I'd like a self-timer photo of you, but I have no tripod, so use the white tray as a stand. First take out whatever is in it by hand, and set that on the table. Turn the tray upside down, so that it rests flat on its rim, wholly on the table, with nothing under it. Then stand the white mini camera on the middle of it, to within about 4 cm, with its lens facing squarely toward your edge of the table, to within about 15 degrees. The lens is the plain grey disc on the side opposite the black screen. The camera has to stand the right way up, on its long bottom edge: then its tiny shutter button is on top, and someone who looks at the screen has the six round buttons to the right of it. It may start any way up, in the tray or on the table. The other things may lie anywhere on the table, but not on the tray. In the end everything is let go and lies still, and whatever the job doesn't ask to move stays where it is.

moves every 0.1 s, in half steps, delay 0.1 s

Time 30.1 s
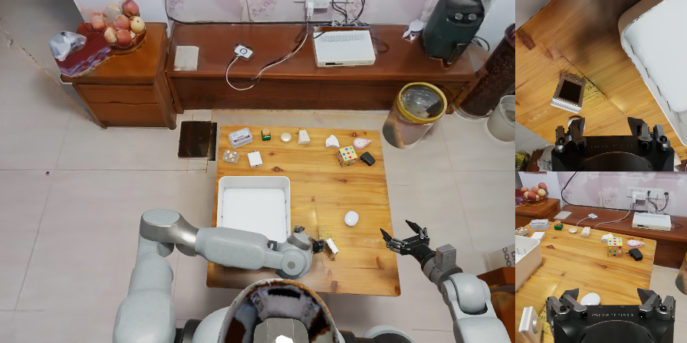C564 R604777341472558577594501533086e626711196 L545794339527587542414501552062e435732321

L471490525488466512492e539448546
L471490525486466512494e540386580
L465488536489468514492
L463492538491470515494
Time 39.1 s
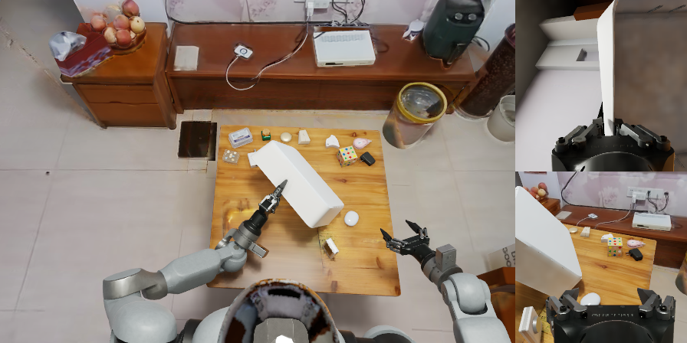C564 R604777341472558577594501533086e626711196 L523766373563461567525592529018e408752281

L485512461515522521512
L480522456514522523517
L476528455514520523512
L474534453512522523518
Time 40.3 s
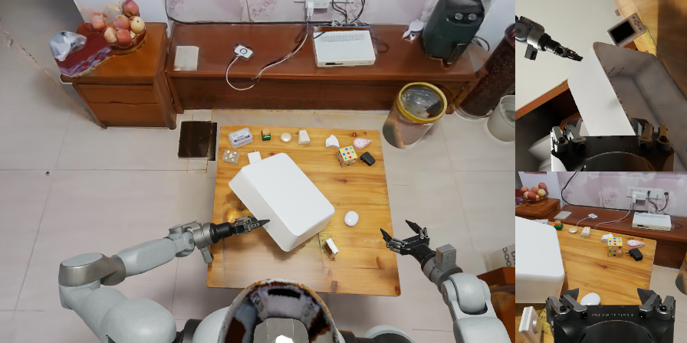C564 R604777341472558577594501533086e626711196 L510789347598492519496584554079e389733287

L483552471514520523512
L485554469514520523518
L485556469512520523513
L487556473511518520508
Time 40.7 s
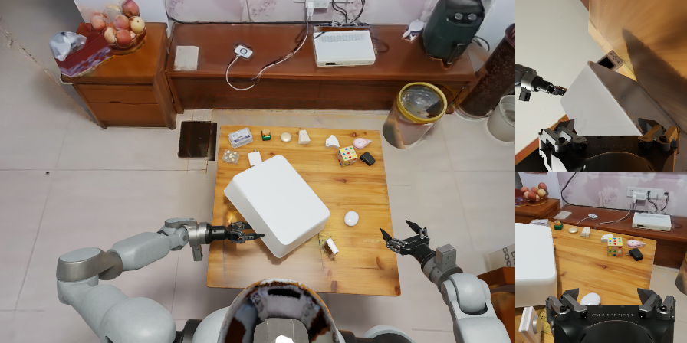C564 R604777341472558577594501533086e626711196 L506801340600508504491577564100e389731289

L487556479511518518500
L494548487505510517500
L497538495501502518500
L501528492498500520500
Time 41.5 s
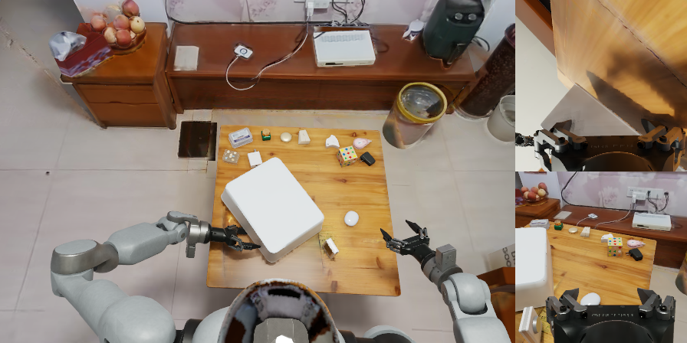C564 R604777341472558577594501533086e626711196 L501816337592539497473568569101e386725291

L499490486499500506500
L495496485499500508500
L493496484499502506500
L497496485499502504500
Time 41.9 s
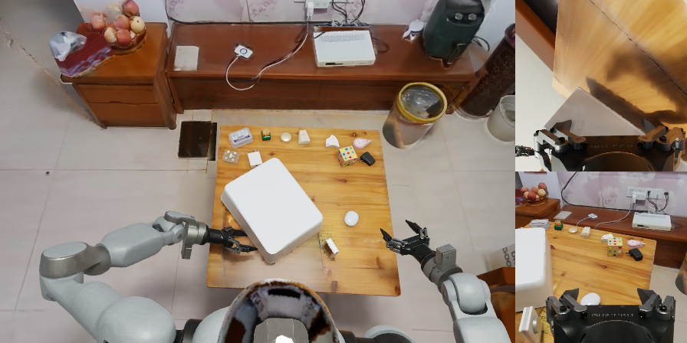C564 R604777341472558577594501533086e626711196 L499816336590544498469566569101e383722289

L496498487499500506500
L496496487
L498494487499502504500
L498498489499502506500
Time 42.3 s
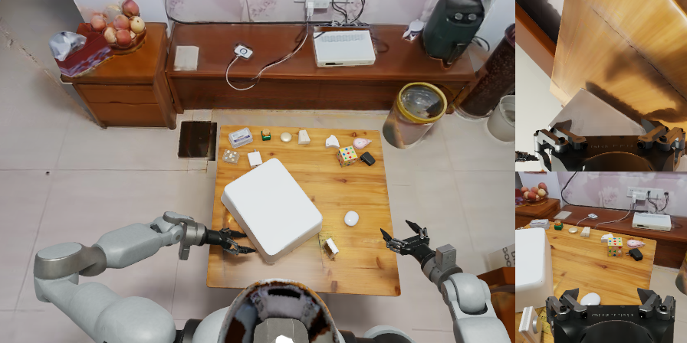C564 R604777341472558577594501533086e626711196 L497816334588548498466565568101e381720288

L502496490
L502500490
L502500490
L502502490
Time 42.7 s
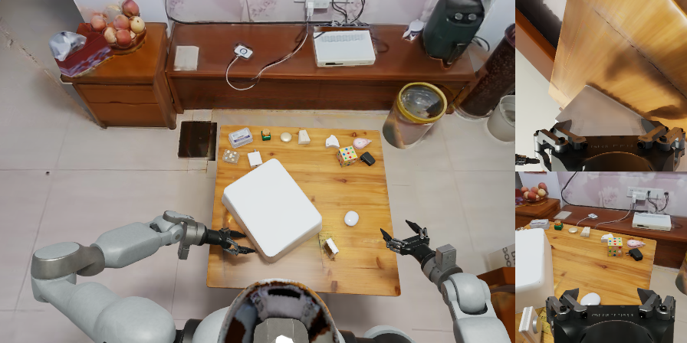C564 R604777341472558577594501533086e626711196 L497816334587549497466564569101e380719288

L501502492
L503502492
L503502492
L503502492
L503502492
L503502492
L503500494
L501500494
L501498496
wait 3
R480516484500498500494 L479482494501500508500
R459530468498494500494 L457464492501500516500
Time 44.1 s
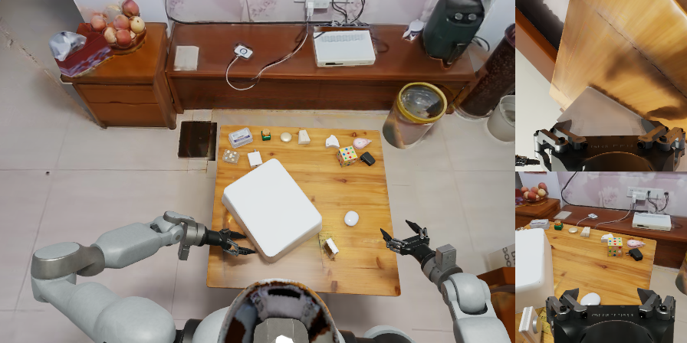C564 R603777341472557577594500534085e626710195 L495815333585552497464564568101e379716287

R452538463494494499495 L456454494501500514500
R454534463496494497491 L477442492501502514500
R451534457496492497492 L483432493501502516500
R457532458496492499494 L492428499502500513500
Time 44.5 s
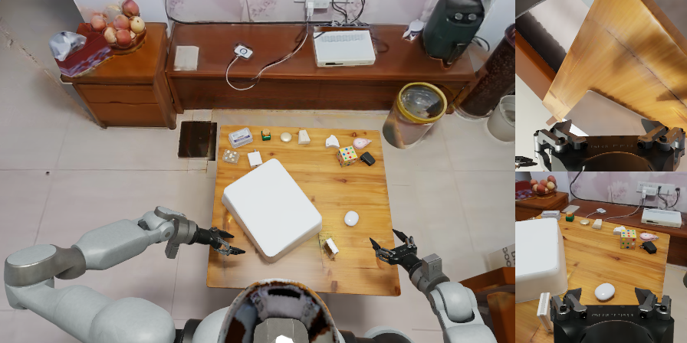C564 R594785332469560574592500539076e624709192 L486805332578563497455558568101e372706282

R456532460496492499491 L494436497501500514500
R453536457496492499492 L495438495503502517500
R454532459496494499494 L498440500503502515500
R454536463496494499491 L492452499495494503500
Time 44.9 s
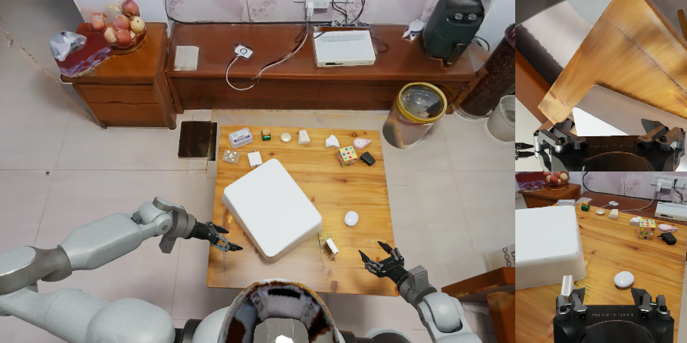C564 R585791324466562571590500543067e623708190 L484794331569572498448552568101e369698278

R447538466496492497492 L486460499489486492500
R451538469494494499495e492510497 L476472500487484492500
R448538487496494499500e495528507 L476476498487484492500
R447542503 L474480499487482492500
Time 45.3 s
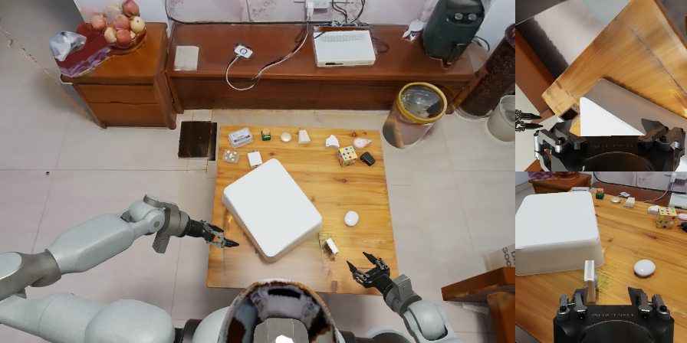C564 R575799319464565567588500548060e622709190 L480787331573568499445561557101e366693273

R454540508500496500500 L474484499487484492500
R477524504 L470480499486482489500
R498508502 L461476501482476489500
R504504501 L455478500480474488500
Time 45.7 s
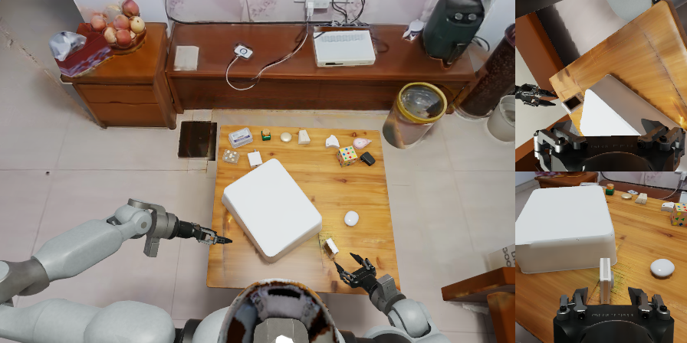C564 R569804320462564567587500549060e622714192 L474782331578562503442571541101e365688267

R502504500 L456478498482476489500
R502502500 L472490499489486494500
L476492500491488494500
L476486498487486492500
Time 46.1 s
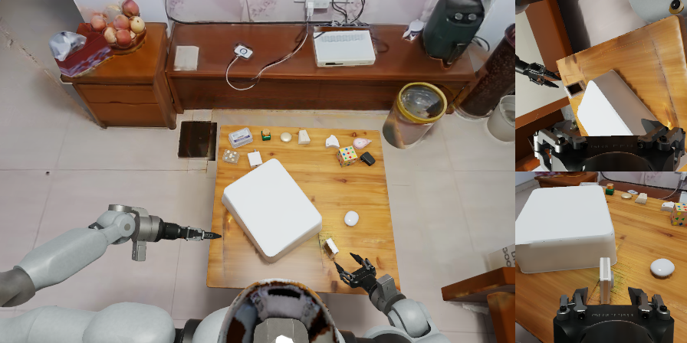C564 R569804320462564567587500549060e622714193 L468778331582557507444579526101e363683261

L469490501489484494500
L484494501492490497500
L486496499494494497500
L486496501494494497500
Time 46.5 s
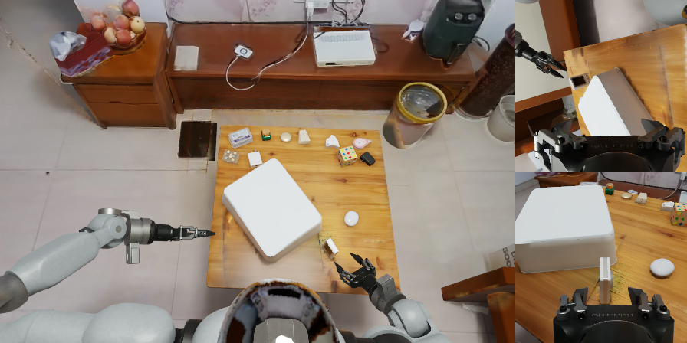C564 R569804320463564567587500549060e622714193 L464776331584554510445582517101e363680258

L482498501496494497500
L486498499496496497500
L486500501496496499500
L487498504496496499500
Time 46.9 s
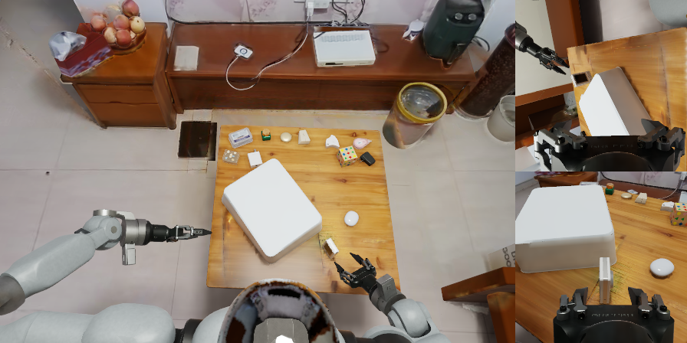C564 R569804320463565567587500549060e622714193 L461775331584553511446583512101e363679257

L487498502496494497500
L489498502
L492502501
hold
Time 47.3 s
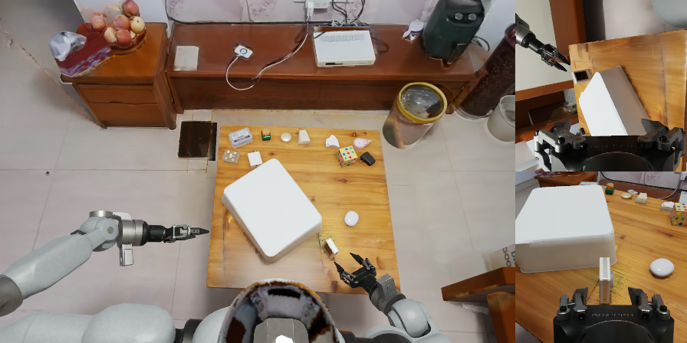C564 R569804320463565567587500549060e622716194 L460775331584552512447584510101e363678256

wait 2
R491520519
R479540539
R477538539500498502500
R478534535
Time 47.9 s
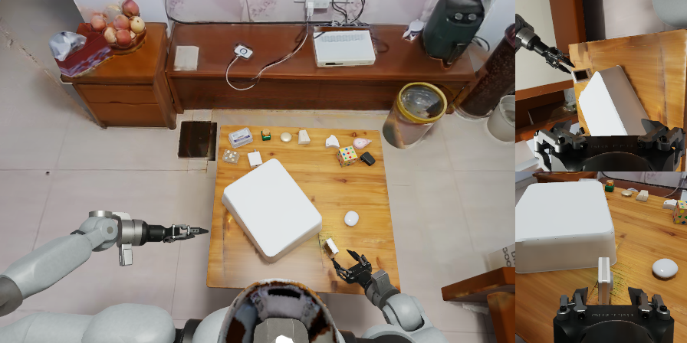C564 R566810325462565566587499550060e621722198 L460775331584552513447584510101e363678256

R478536535
R479530529
R484522522
R489516514
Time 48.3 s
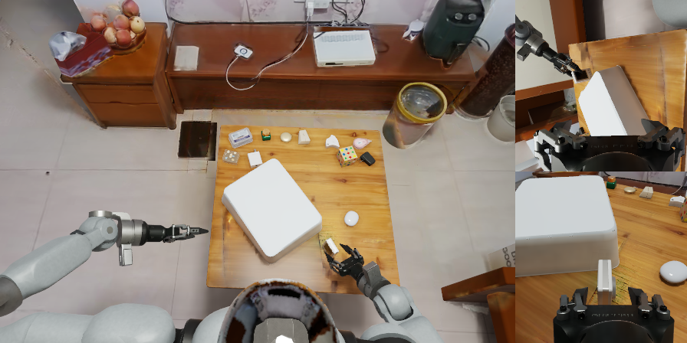C564 R563816331462565566587500550060e620730203 L460775331584552513447584510101e363678256

R490512512
R493506507500500500460
R496502501500500500460
R496500499500500500460
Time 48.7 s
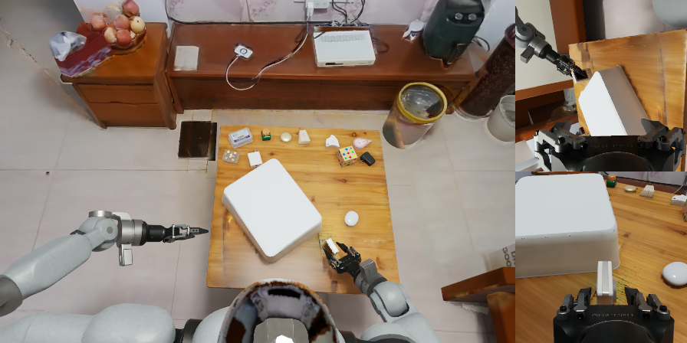C564 R562817333462565566587499550031e619732205 L460775331584552513447584510101e363678256

R496500499500500502474
R496500499500500502481
R496500499500500502481
R496500499500500502481
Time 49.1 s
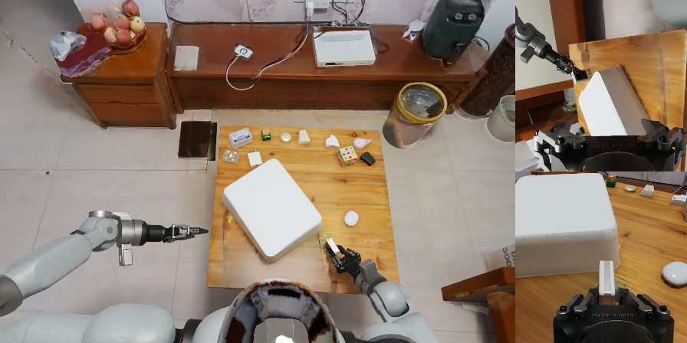C564 R562817333462565566587499550026e619732204 L460775331584552513447584510101e363678256

R496484499
R496468499
R491448504
R486438508
R488446508513488494490
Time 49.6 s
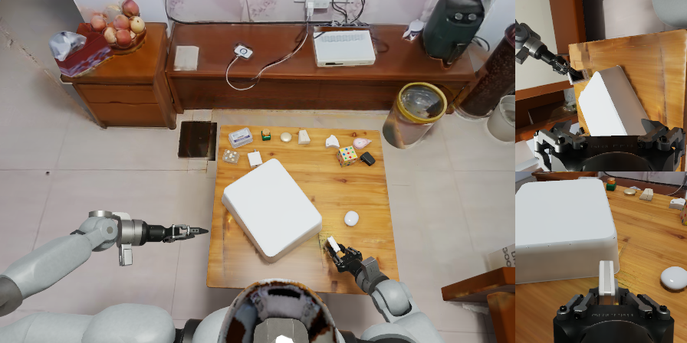C564 R561810333462565566587500550026e621729204 L460775331584552513447584510101e363678256

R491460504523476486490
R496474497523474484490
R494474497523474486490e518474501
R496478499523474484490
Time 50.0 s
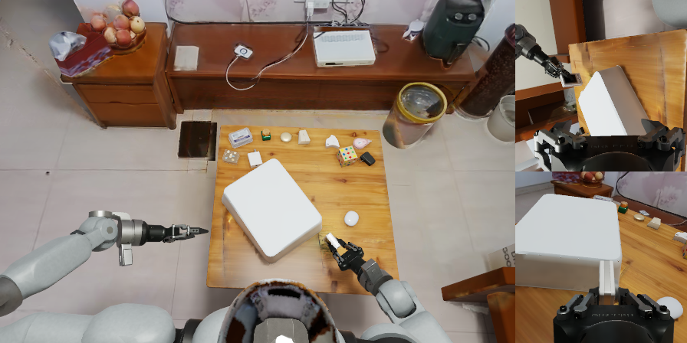C564 R560802334456557569576482563026e625724205 L460775331584552513447584510101e363678256

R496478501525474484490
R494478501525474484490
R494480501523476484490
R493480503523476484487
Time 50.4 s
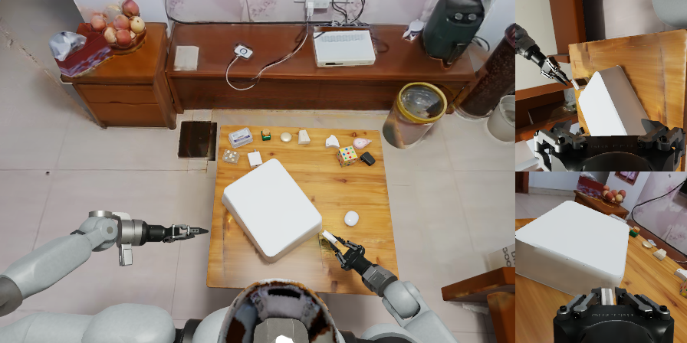C564 R559797335449549571560461570007e629720207 L460775331584552513447584510101e363678256

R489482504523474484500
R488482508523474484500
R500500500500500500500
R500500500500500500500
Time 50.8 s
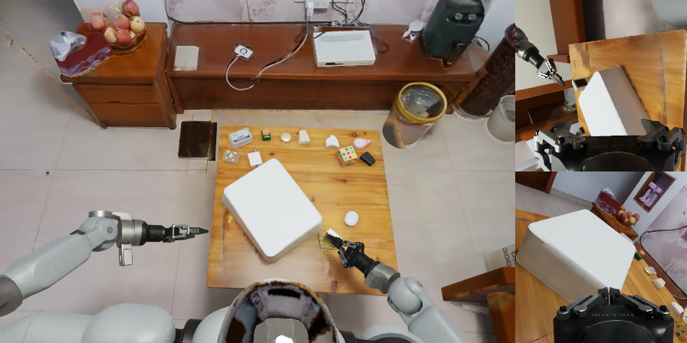C564 R559795336445546570548449571003e631718210 L460775331584552513447584510101e363678256

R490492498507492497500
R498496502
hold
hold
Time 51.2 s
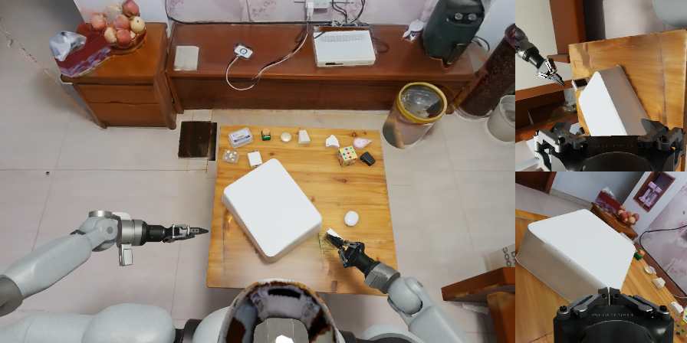C564 R558794336443545569545447572003e631718210 L460775331584552513447584510101e363678256

hold
R513508496487504504512
R528516491474510510512
R536514490472512511523
R537516488472512511517
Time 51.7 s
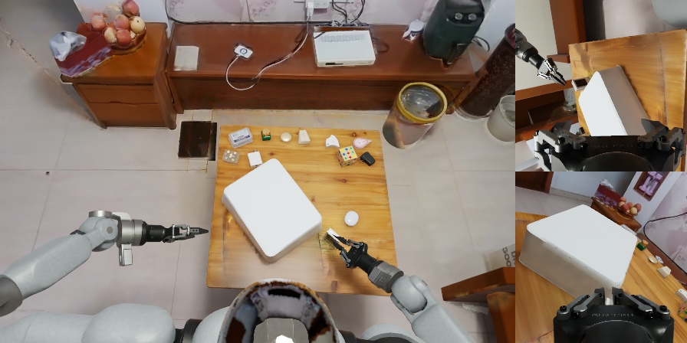C564 R562796334444551565552461576017e633716211 L460775331584552513447584510101e363678256

R539516489472512511524
R539516489472512511517
R536516490472512511524
R532514493476510510517
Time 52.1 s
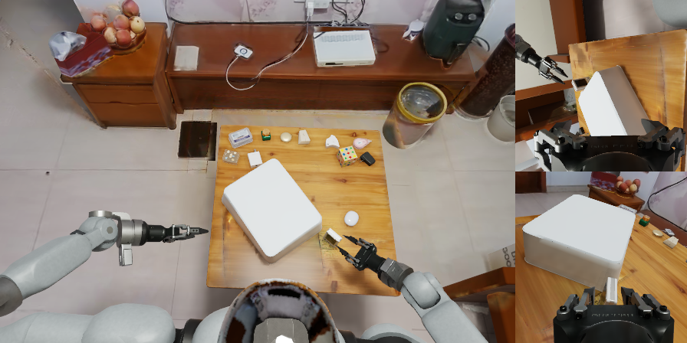C564 R569800331445559558562483577045e635713212 L460775331584552513447584510101e363678256

R525510496482508507511
R518510501489506504507e498508502
R511510504491504504505e495512503
R509508506493504505500
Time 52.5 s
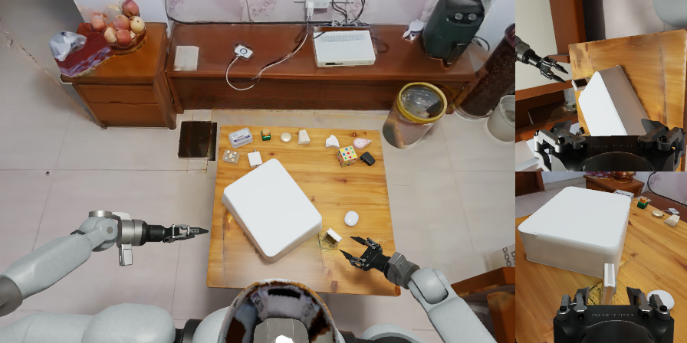C564 R573802331445563554566493575058e635712213 L460775331584552513447584510101e363678256

R508508503493504503500
R506510501493504503500
R504508501495502503500
R504508501495502503500
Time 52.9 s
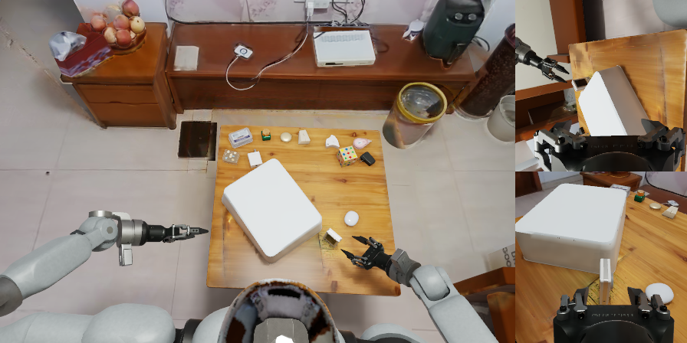C564 R574804331445564553567497574059e635714214 L460775331584552513447584510101e363678256

R504506501495502503500
hold
hold
hold
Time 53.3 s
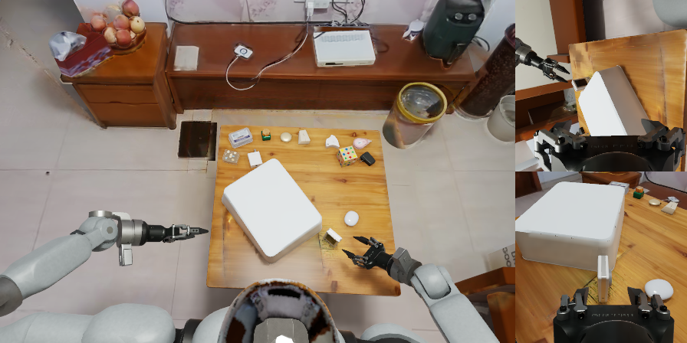C564 R575805332445565552568499574059e635715215 L460775331584552513447584510101e363678256

hold
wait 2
R481520515
R462538530498498500500
R466534529
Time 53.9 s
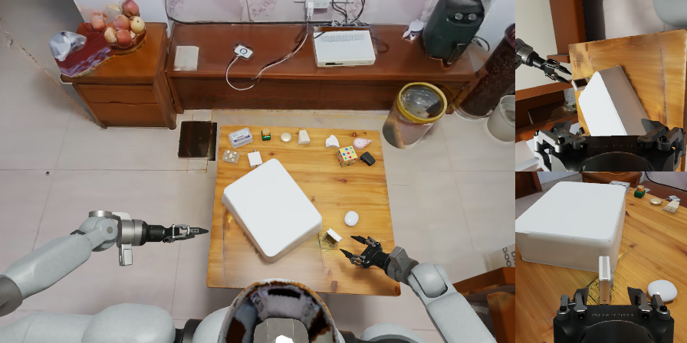C564 R571809334444565551568500574059e634719217 L460775331584552513447584510101e363678256

R472526530502498500500
R473532528
R476528522
R481522517
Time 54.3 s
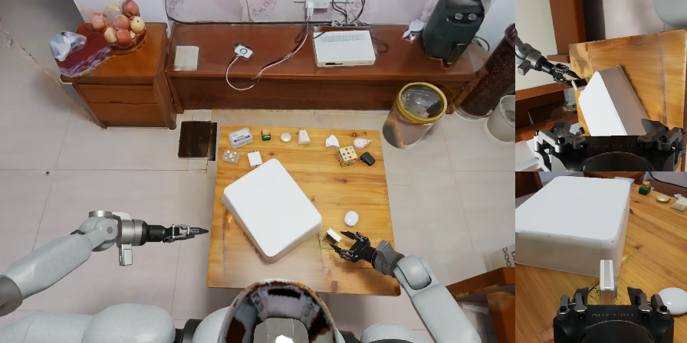C564 R565814339443565551567500574059e630728222 L460775331584552513447584510101e363678256

R488516512
R492512511
R499506506500498500460
R500504502500498500460
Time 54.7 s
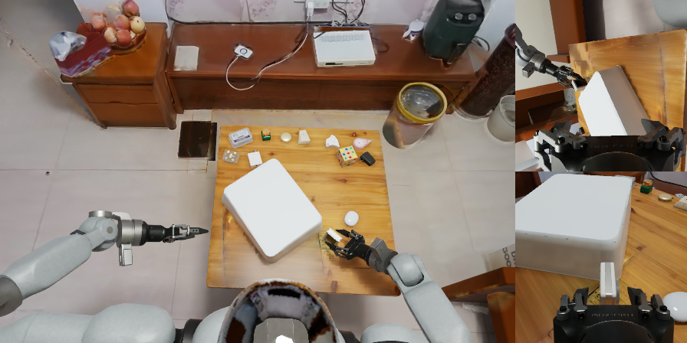C564 R563817341443565551566500575049e628732224 L460775331584552513447584510101e363678256

R502502502500500498460
R502500500500500498476
R502500500500500498481
R502500500500500498481
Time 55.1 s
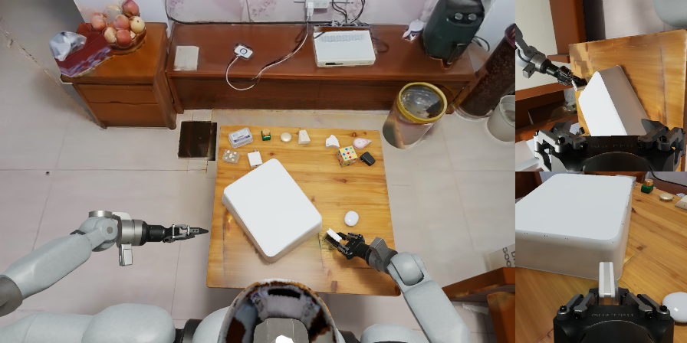C564 R563817341443565551567500575026e629732224 L460775331584552513447584510101e363678256

R502502500500500498481
R502486500
R500470500
R495448505
R491438506
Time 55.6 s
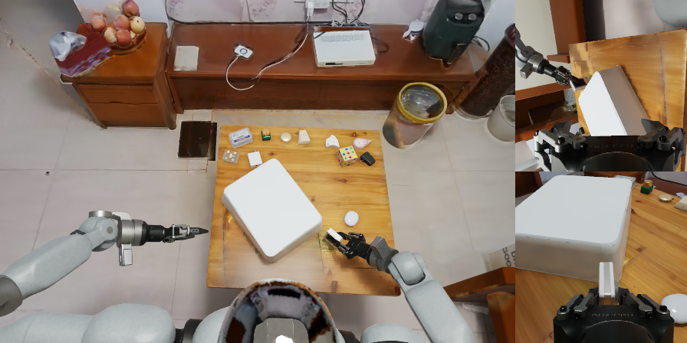C564 R563812341444566550567501574026e630730223 L460775331584552513447584510101e363678256

R491442506515488497490e511480494
R495452503526476490490e513478496
R500460498526474488490
R498458500524474488490
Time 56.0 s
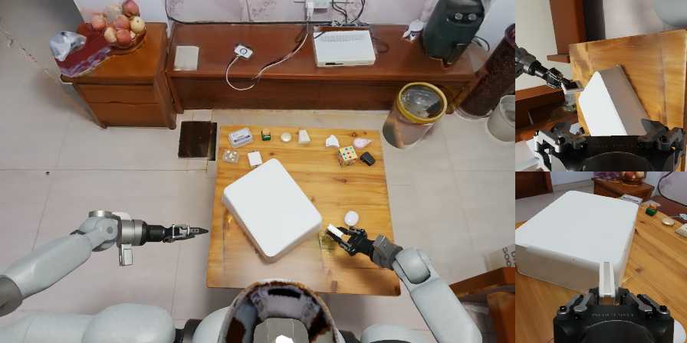C564 R562802342440561552556487582026e633725223 L460775331584552513447584510101e363678256

R498460502524472488490
R496458501526472488490
R499458506529474487490
R495460503527474487490
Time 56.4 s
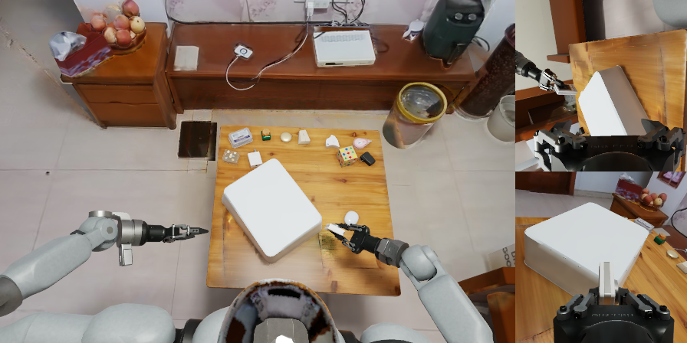C564 R561794342434556550537466586026e636720225 L460775331584552513447584510101e363678256

R491460503526474488490
R491458506528472489490
R497474506516484493490
R503492505
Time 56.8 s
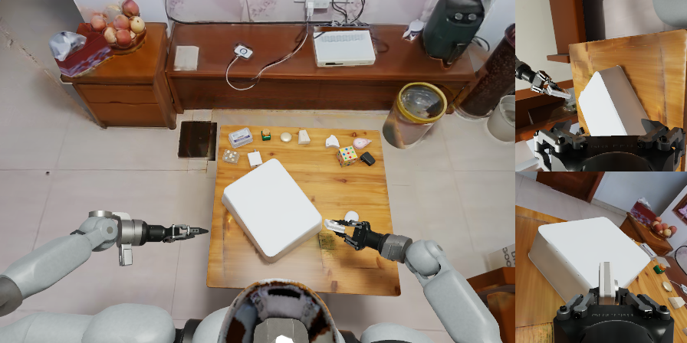C564 R560788343430553548521451585026e637718226 L460775331584552513447584510101e363678256

Re497506495
Re497506495
hold
hold
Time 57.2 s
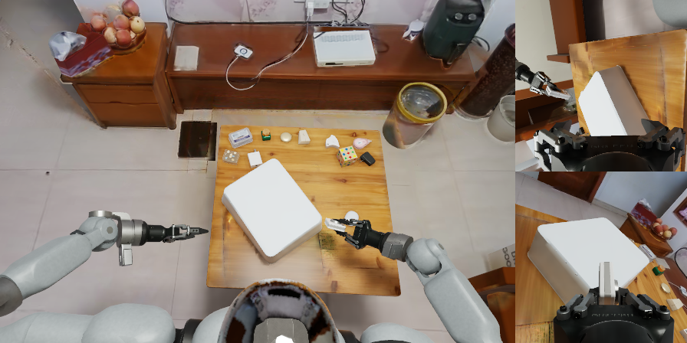C564 R560787343430553548520451585026e637718226 L460775331584552513447584510101e363678256

hold
hold
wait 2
R489496504511488496490
R481496507522478492490
